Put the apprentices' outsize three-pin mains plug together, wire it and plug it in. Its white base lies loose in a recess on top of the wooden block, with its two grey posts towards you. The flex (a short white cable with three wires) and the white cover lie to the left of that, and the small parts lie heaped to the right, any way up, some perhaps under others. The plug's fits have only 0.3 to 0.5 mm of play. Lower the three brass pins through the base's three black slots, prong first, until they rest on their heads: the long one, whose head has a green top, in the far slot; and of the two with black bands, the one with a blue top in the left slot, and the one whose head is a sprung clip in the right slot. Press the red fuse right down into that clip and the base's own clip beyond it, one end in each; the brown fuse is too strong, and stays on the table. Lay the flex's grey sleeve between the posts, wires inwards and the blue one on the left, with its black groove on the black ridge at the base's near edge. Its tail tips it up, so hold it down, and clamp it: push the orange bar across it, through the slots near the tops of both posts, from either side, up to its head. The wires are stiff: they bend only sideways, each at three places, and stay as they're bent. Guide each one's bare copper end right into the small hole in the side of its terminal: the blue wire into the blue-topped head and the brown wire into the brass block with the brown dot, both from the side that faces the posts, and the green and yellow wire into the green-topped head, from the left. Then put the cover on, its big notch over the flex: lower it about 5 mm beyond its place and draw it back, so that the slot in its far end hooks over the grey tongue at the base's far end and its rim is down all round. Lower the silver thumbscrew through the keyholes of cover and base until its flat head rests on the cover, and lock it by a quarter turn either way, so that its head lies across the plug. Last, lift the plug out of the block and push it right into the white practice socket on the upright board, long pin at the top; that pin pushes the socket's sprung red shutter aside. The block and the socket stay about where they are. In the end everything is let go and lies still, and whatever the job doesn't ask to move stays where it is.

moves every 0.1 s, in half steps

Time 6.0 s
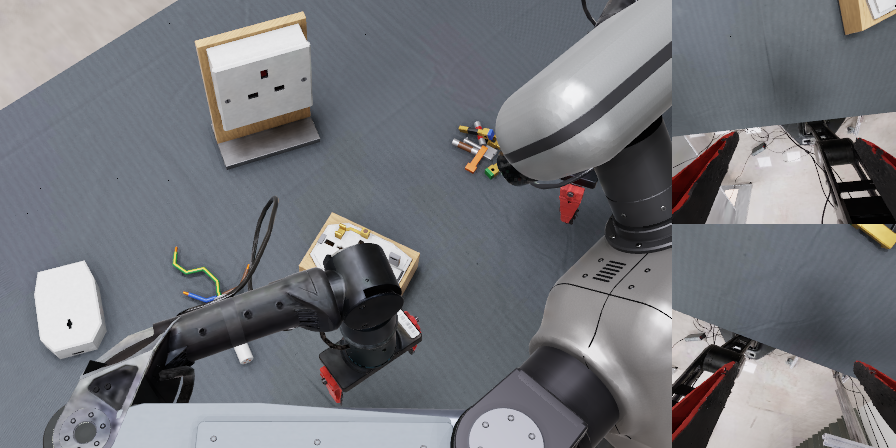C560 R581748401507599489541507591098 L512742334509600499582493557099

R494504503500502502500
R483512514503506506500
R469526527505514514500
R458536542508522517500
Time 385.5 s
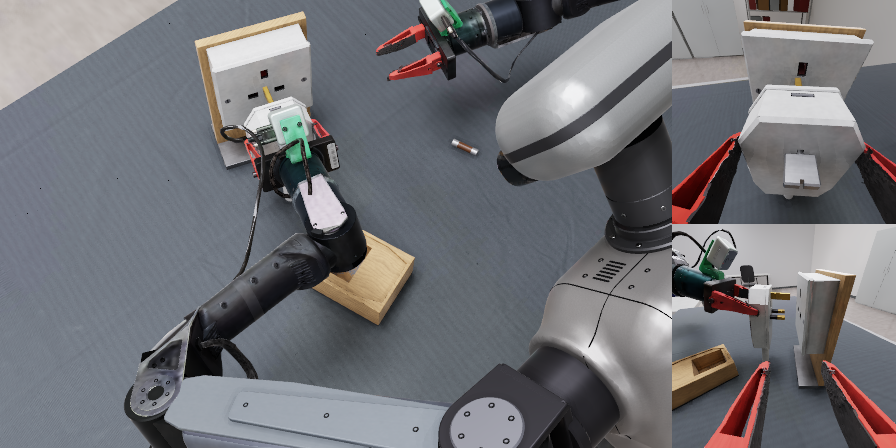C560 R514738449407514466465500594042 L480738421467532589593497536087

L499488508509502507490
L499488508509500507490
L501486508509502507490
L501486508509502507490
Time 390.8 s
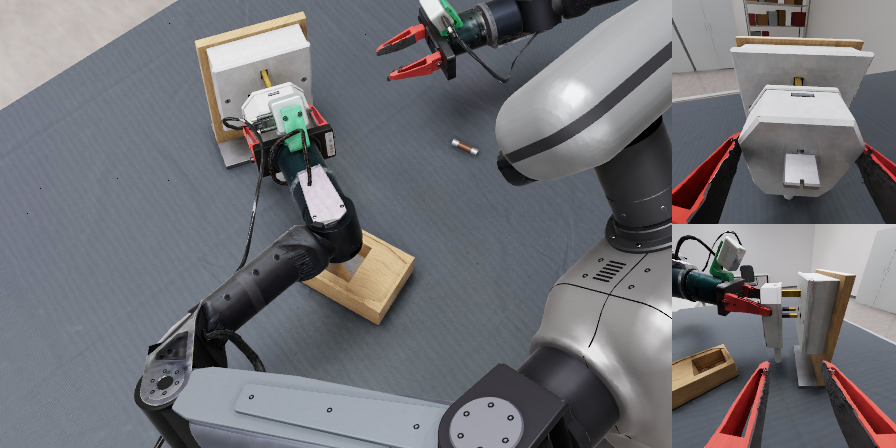C560 R514738449407514466465500594042 L478737428466525591594500535087

L498502504
L498502504
hold
hold
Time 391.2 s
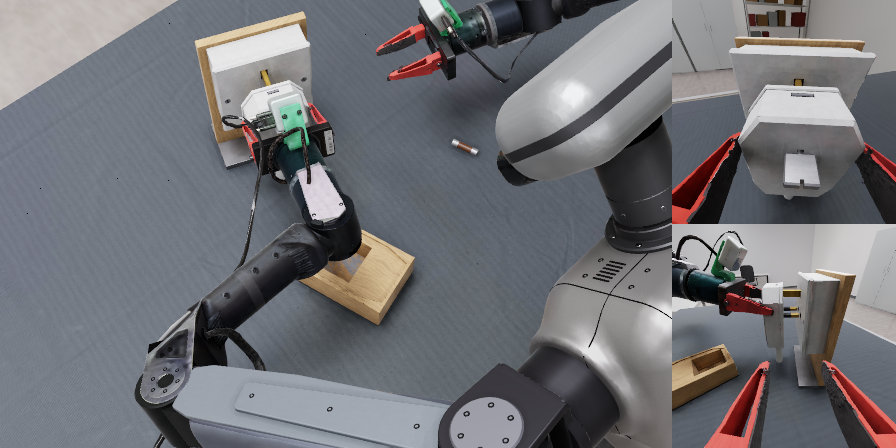C560 R514738449407514466465500594042 L478737428466525591594500535087

hold
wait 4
L500500502
L498500504
L498500504
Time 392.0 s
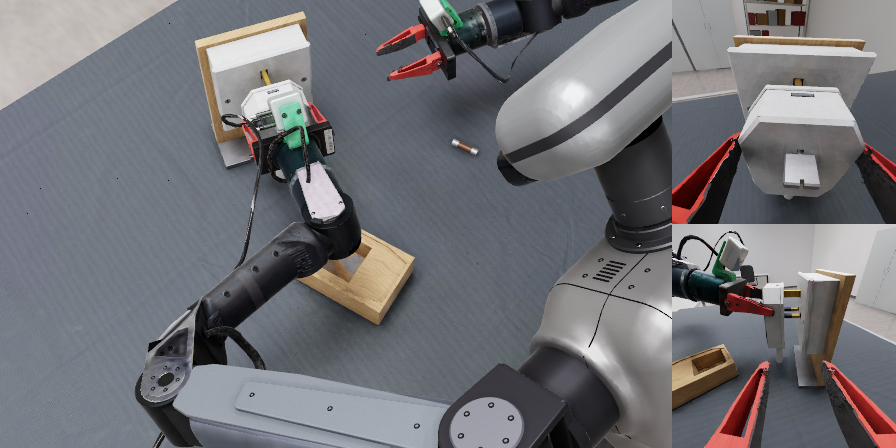C560 R514738449407514466465500594042 L478737429466525591594499535087

L498498504
L498500504
L496500504
L496500504
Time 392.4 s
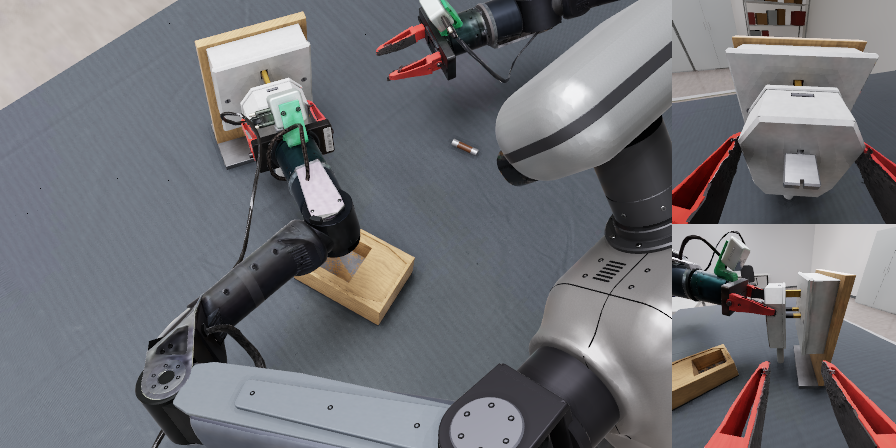C560 R514738449407514466465500594042 L478737430466525591594499535087

L496500504
L499500506
L499500506
L498498504
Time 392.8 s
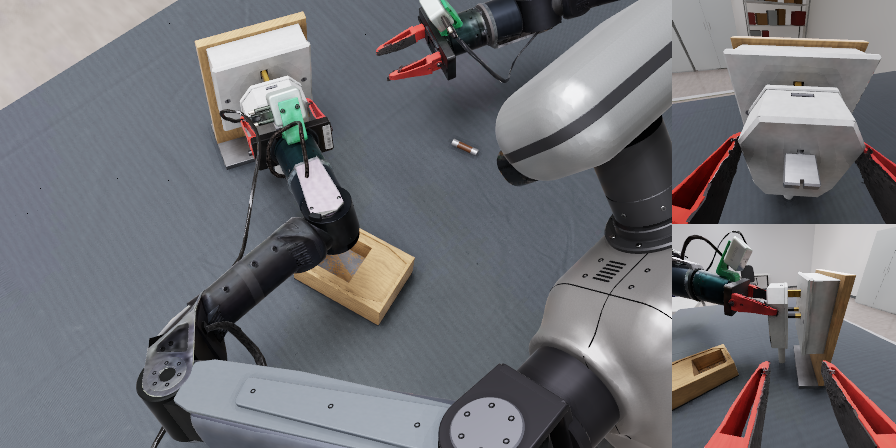C560 R514738449407514466465500594042 L477737431466525591594499535087

L496500504
L496500504
L497500506
L497500506
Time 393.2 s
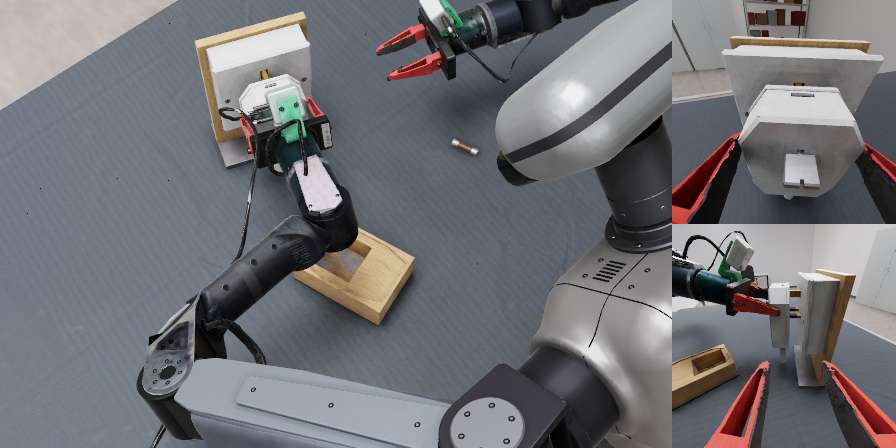C560 R514738449407514466465500594042 L477737431466525591594499535087

L499498506
L498498504
L498500504
L498500504
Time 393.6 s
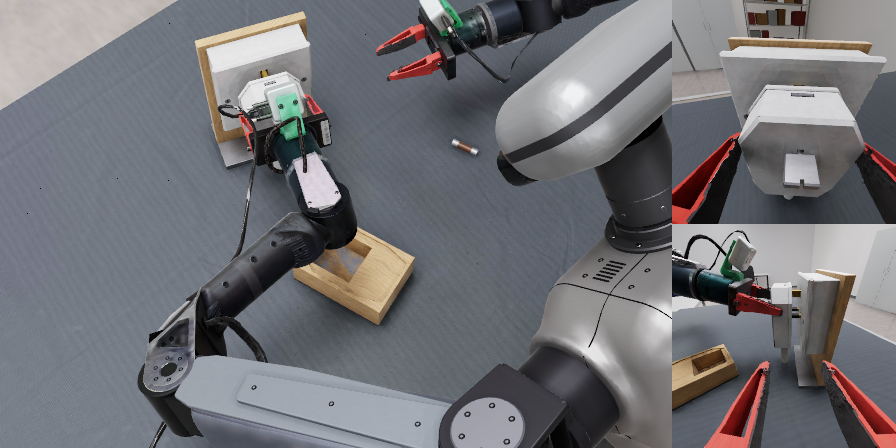C560 R514738449407514466465500594042 L477737432466525591594499535087

L498500504
L498500504
L497500506
L497500506
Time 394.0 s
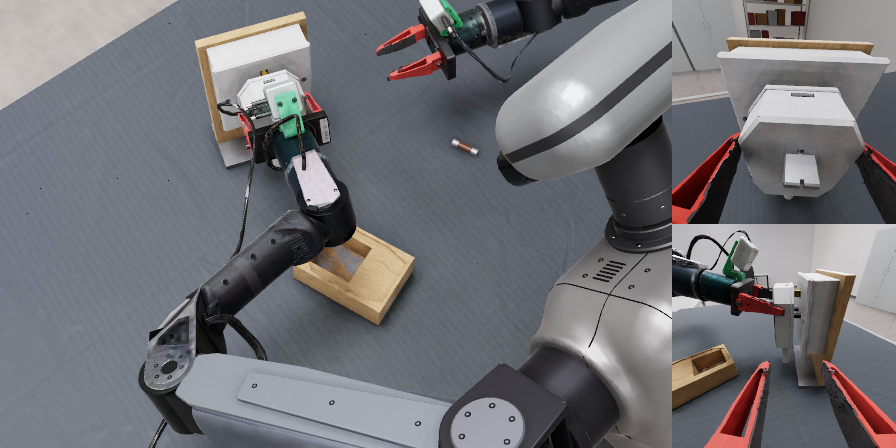C560 R514738449407514466465500594042 L476737433466525591594499535087

L498500504
L498500504
L498500504
L496500504
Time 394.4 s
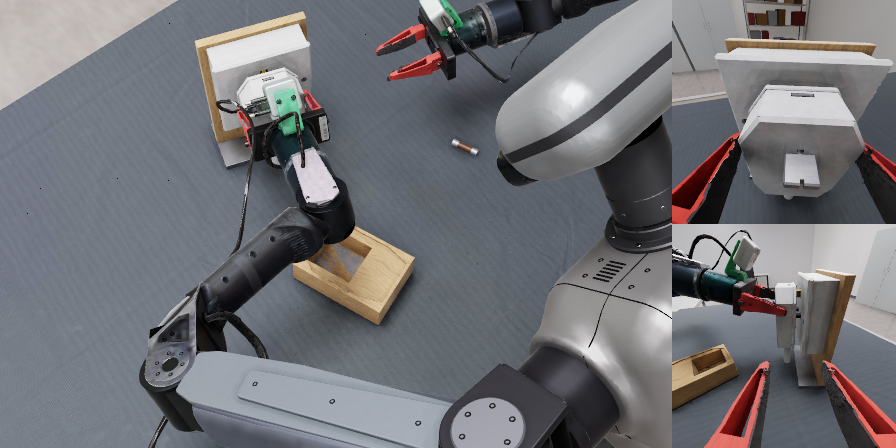C560 R514738449407514466465500594042 L476737434466525591594499535087

L498500504500498502490
L496500504
L499500506
L496500504
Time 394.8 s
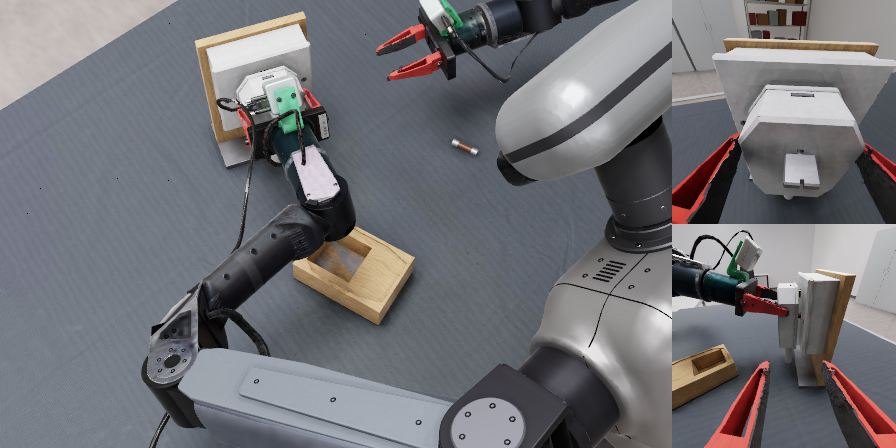C560 R514738449407514466465500594042 L476737435466525590593500536087

L496498504
L496498504
L496500504
L499500506
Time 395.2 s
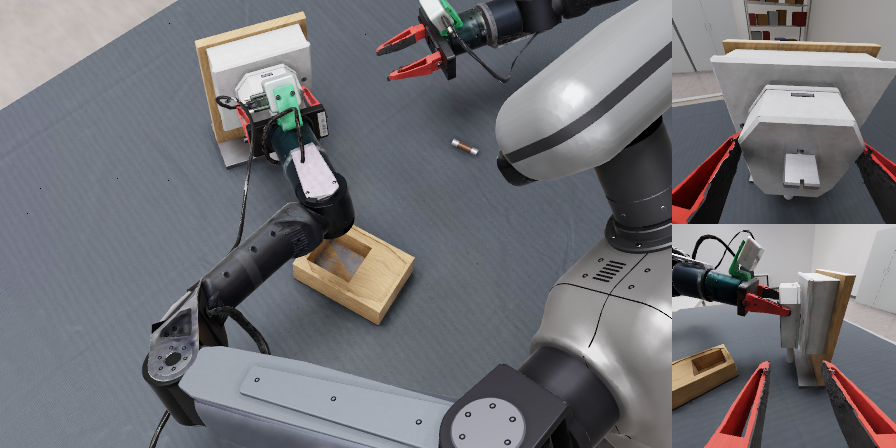C560 R514738449407514466465500594042 L475737436465525591593500536087

L498500504
L498500504
L496500504
L497500506
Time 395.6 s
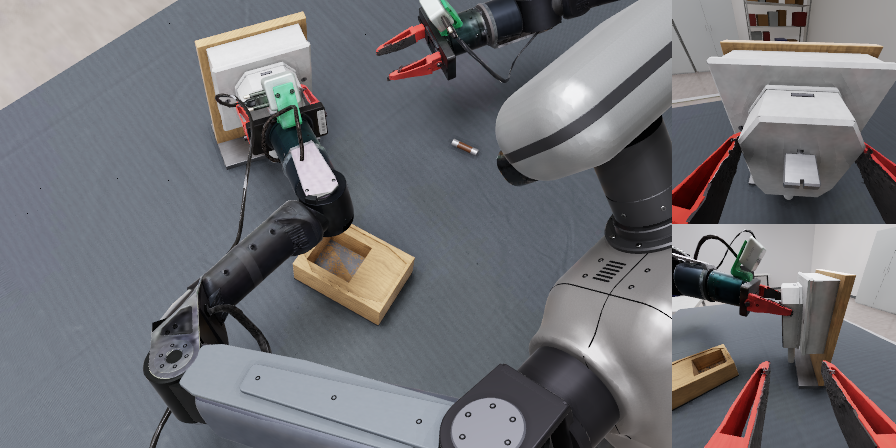C560 R514738449407514466465500594042 L475737437465525591593500536087

L496500504
L500498504
L500500500
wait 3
L500500500500500500514
L500500500500500500512
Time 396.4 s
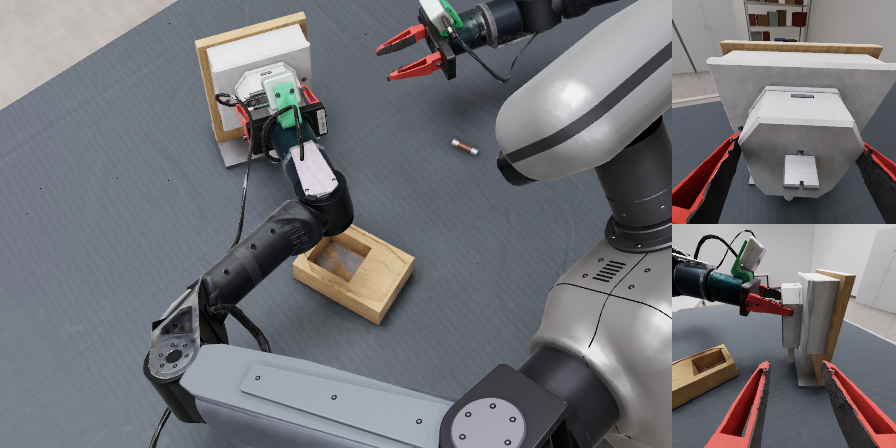C560 R514738449407514466465500594042 L475735437466523591594501535092

L498500500500500500511
L499526492493498495500
L501530490493498495500
L499520492
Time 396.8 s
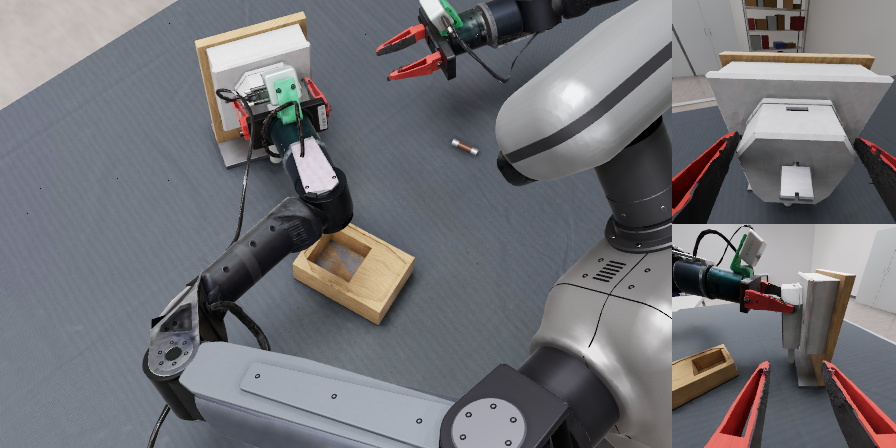C560 R514738449407514466465500594042 L476735438466523591594500535098

L498510496
L498504498
L498504498
L503502488
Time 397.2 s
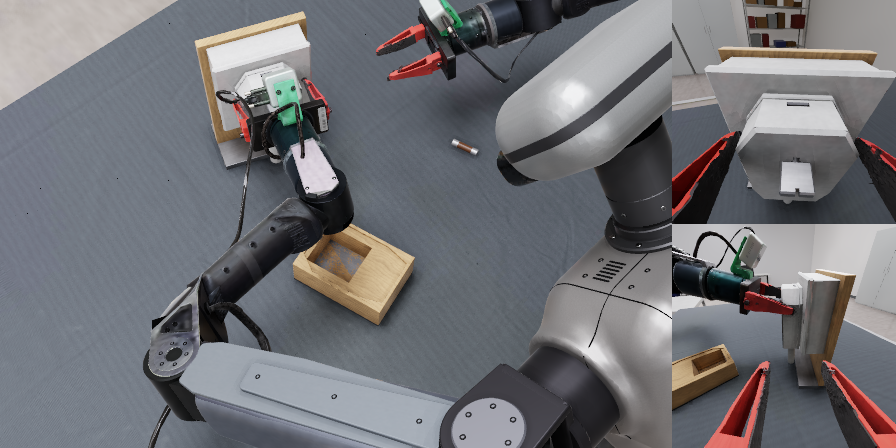C560 R514738449407514466465500594042 L475736437466524591594500535098

L506504477
L509502469
L509498469
L504496480
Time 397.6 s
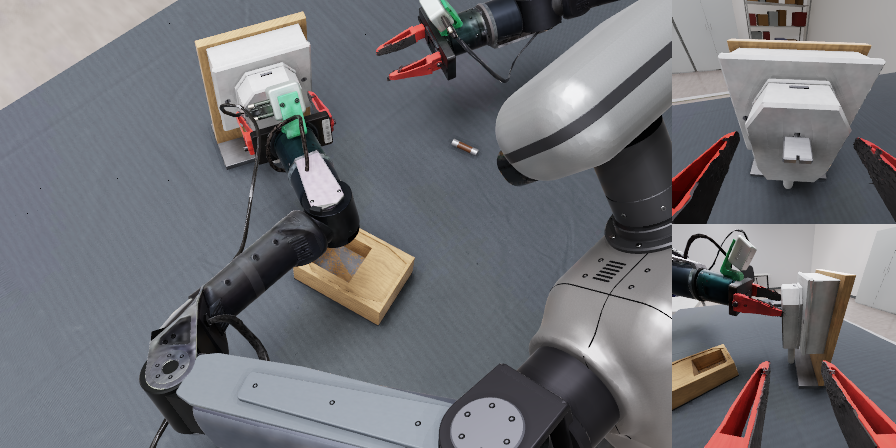C560 R514738449407514466465500594042 L477737432466525591593499536098

L504492481
L506490479
L508490477
L506492479
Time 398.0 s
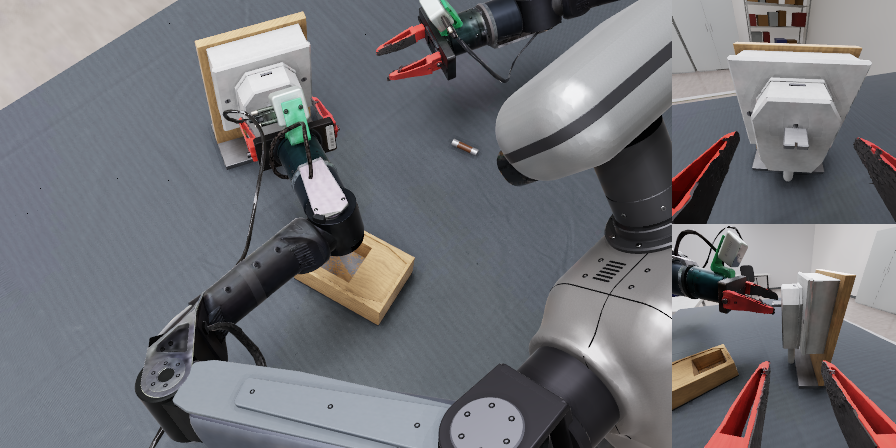C560 R514738449407514466465500594042 L478735429466525591593499536098

L504492483
L511478465
L519464446
L512472461
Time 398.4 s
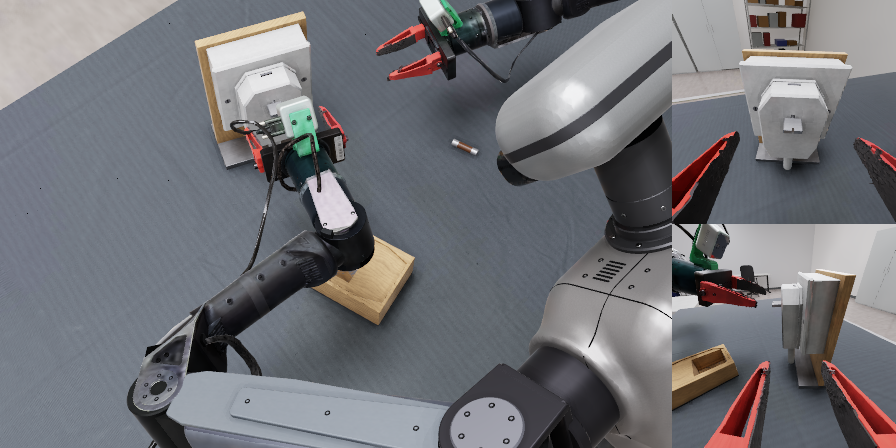C560 R514738449407514466465500594042 L482732422466524591594499535098

L500488484
L498494498
L496496500
L498496500
L498496500
L498496500
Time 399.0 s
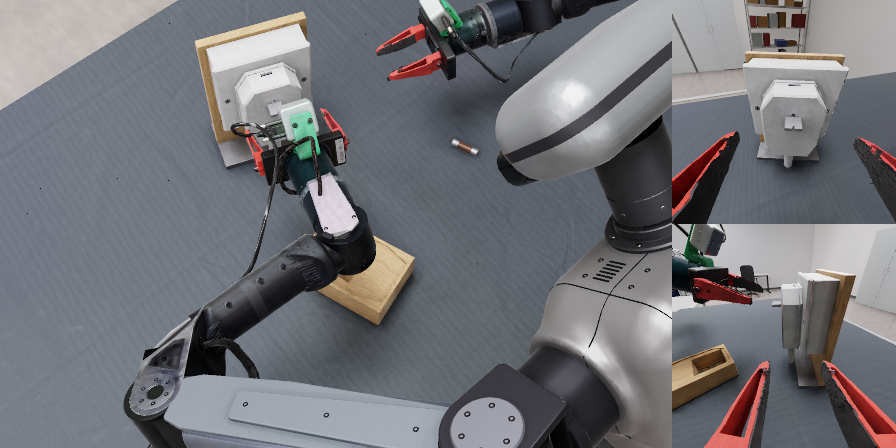C560 R514738449407514466465500594042 L482731421466524591594500535098

hold
hold
hold
hold
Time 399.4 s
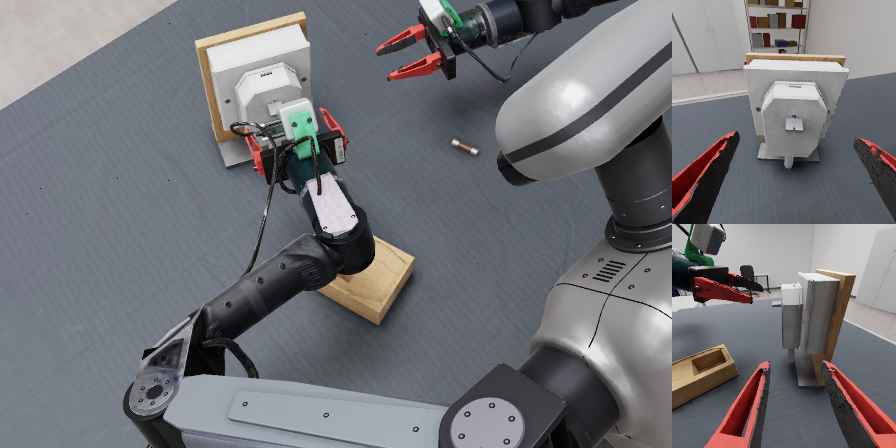C560 R514738449407514466465500594042 L481731421466524591593500536098

hold
hold
hold
hold
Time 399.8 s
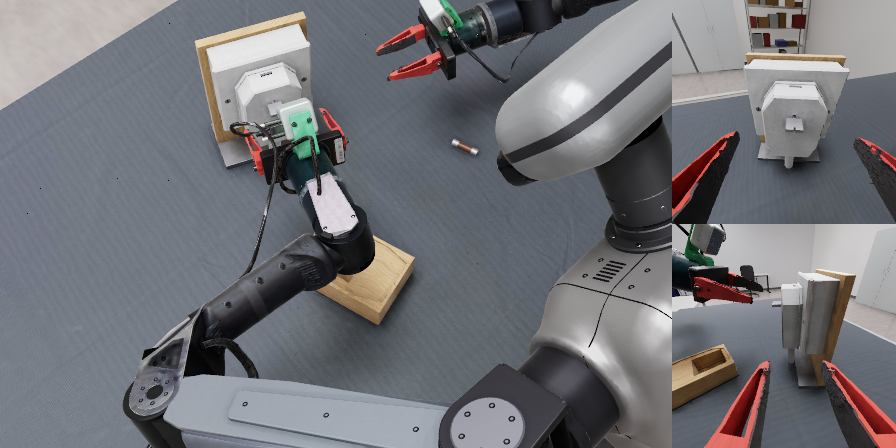C560 R514738449407514466465500594042 L481731421466524591593500536098

hold
hold
hold
hold
